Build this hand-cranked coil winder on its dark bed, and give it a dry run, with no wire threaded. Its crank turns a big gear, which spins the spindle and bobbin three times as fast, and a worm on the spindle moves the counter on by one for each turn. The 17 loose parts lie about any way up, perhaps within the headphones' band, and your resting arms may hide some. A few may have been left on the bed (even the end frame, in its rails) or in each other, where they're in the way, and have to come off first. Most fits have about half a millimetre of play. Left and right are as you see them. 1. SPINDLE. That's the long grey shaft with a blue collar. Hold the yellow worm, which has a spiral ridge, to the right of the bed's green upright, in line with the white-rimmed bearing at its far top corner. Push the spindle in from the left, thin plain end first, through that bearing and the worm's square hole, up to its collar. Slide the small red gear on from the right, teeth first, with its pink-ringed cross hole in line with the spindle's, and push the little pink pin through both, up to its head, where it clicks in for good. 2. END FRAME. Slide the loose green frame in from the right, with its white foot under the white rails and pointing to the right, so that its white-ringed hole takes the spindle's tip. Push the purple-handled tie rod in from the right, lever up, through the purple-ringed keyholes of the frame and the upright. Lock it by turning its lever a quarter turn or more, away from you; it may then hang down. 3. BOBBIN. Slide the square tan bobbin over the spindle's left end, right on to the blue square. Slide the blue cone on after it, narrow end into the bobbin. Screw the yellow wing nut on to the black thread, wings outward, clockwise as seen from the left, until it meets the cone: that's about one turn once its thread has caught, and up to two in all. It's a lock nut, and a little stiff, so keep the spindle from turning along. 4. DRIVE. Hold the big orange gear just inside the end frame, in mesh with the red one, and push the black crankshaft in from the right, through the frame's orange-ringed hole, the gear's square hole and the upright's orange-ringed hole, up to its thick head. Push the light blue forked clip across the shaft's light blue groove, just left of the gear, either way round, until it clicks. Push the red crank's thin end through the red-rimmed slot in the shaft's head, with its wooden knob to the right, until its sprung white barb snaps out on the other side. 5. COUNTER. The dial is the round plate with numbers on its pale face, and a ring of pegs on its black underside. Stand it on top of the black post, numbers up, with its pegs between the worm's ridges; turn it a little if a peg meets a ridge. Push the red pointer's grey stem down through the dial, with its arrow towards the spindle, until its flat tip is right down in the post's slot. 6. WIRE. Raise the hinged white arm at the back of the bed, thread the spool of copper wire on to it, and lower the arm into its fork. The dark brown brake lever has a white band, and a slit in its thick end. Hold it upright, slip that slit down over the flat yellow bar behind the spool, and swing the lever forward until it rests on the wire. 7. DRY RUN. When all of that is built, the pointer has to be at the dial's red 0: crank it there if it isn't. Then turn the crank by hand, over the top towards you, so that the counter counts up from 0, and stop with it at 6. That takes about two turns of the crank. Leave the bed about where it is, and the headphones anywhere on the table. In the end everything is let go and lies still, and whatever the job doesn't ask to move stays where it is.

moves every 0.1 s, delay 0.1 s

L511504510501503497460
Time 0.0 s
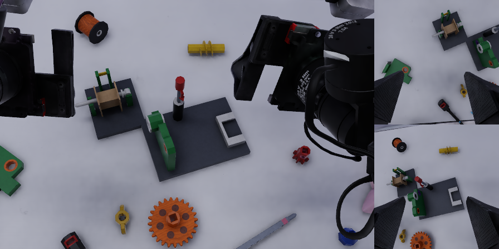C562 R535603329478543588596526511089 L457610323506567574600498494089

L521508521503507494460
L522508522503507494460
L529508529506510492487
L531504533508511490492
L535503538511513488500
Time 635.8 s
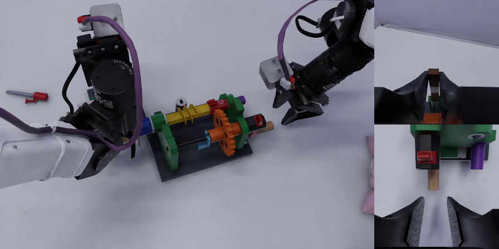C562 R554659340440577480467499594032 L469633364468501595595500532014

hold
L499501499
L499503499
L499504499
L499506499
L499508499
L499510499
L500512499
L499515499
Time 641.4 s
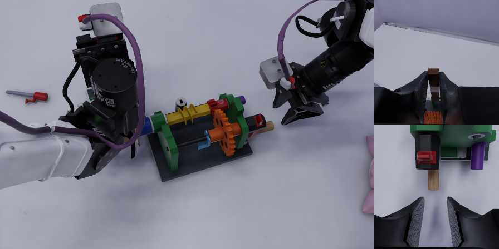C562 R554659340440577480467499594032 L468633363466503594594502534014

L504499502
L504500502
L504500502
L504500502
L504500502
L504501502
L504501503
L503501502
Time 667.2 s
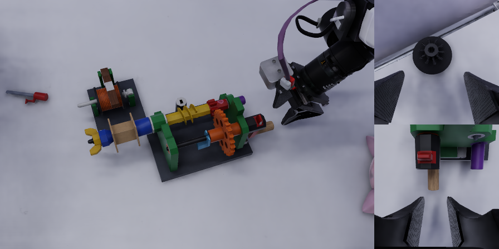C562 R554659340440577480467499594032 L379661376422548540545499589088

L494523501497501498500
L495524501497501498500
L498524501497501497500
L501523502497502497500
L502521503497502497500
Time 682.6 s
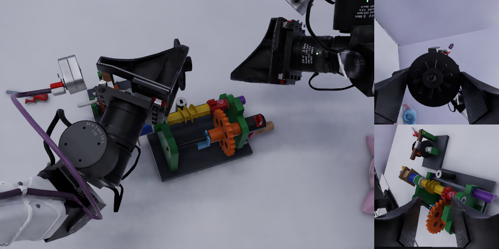C562 R531635348417542536554572543042 L505612337533484593504402481075

R479461492492506526500
R480459490492504526500
R481458486492503526500
R483457483491501526500
R485456479491500525500
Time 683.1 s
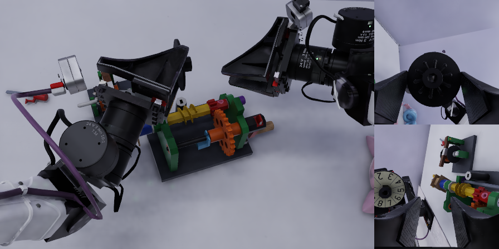C562 R525629344411526538535591520042 L505612338533484593504402481075

R487456477491498525500
R489458476492497523500
R490461477494496520500
R491465479496496517500
R492470483499497513500
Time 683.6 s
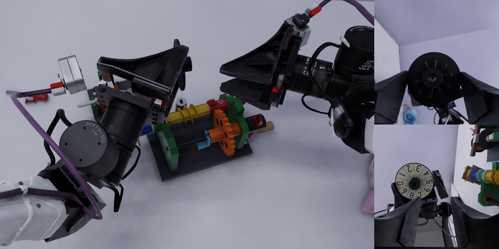C562 R522621337407510535511599500042 L505612338533484593504402481075

R491474489502498509500
R489479493504499507500
R488482496506499505500
R488484498506500504500
R488486500506501504500
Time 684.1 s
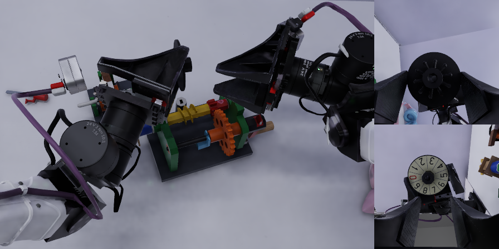C562 R519616334405505532503600494042 L505613338533484593505402482075

R489487503506501504500
R491488504507502503500
R494490505507502503500
R496491506507503502500
R496491507506503502500
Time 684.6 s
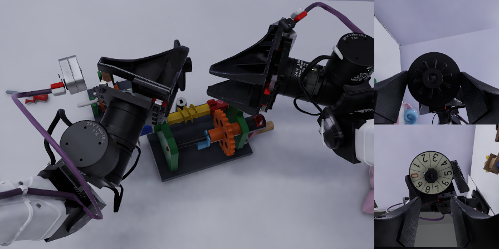C562 R517615332405503530501600494042 L505613338533484593505402482075

R496492506506503502500
R496492506506503502500
R497492506506502502500
R498493505505502501500
R499494504504501501500
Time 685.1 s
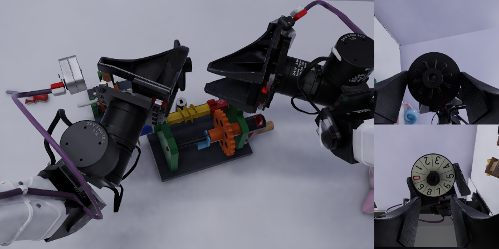C562 R516614333405502531500600496042 L505613338533484593505402482075

R500494502503501501500
R500495501
R500498500
hold
hold
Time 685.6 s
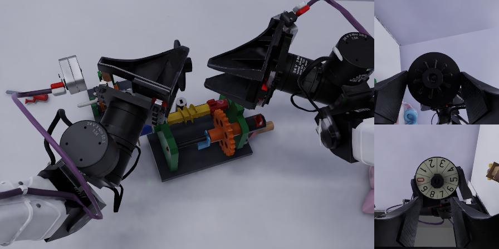C562 R516613334406500533499600500042 L505613338533484593505402482076

hold
R493500502500499500494
R488500504500499500494
R487501505
R488503505
R491503506
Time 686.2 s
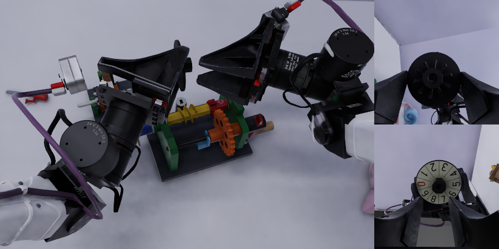C562 R512612335405499531499600501037 L505613338533484593505402482076

R491502506
R492502505
R493502504
R493503504
R492502505
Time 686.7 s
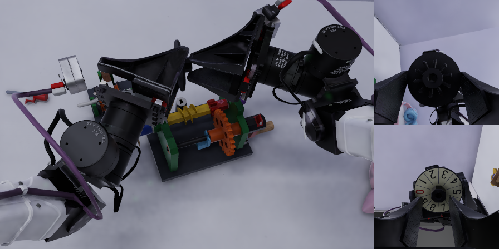C562 R509612336405499531499600501037 L505613338533484593505402482076

R493503504
R496503503
R499504502
R500504502
R500504501
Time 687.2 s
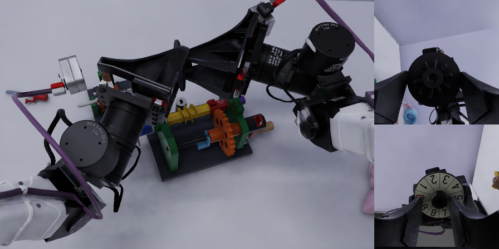C562 R507612337405499532499600501037 L505613338533484593505402482076

R500504501
R500504501
R500504501
R500504500
R500502500
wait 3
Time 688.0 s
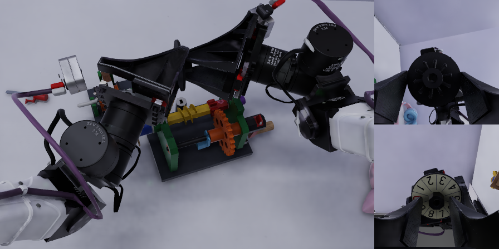C562 R507613337405500532499600499037 L505613338533484593505402482076

hold
R500500500501500500463
R500500500501500500463
R500500500501500500476
R500499500501500501480
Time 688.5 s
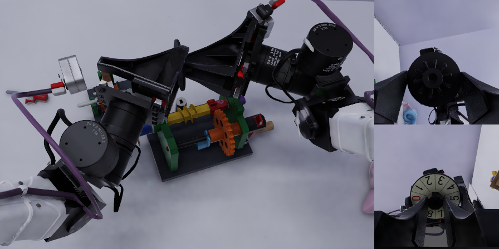C562 R507613337405500532500600500021 L505612338533484593504402482076

R500499500500500501480
R500499500500500501480
hold
hold
hold
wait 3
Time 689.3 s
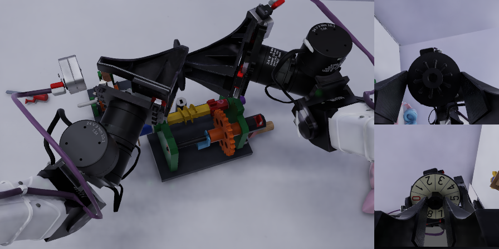C562 R507613337405500532499600500021 L505613338533484593505402482076

hold
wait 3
L500500500500500500514
L500500500500500500514
L500500500500500500513
hold
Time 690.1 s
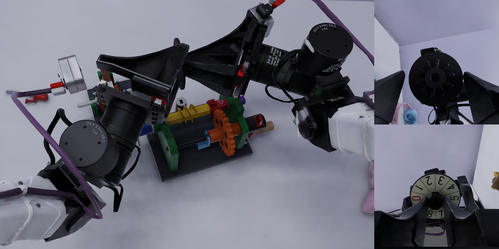C562 R507613337405498532498600501021 L505613338533484593505402482087

R501503499
R501504499
R501504499
R501504499
R501504499
R501504499
R501503499
R500502500
hold
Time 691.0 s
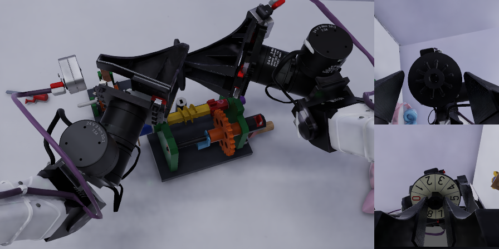C562 R507613337405499532499600499021 L505613338533484593505402482088

hold
hold
hold
R494503509507501494490 L496503489
R489508519512502489490 L493505478
R484511527516502484490 L489507469
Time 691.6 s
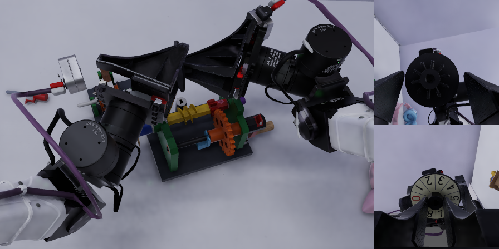C562 R507614338405501532501600500021 L504613337533484593505402482088

R480513533519502481490 L486507464
R481520531518501478490 L481493471499498501460
R482526528517500477490 L476482478497496504460
R485527524517498476490 L472480491494494509460
R487526522518497476490 L472491500489494516479
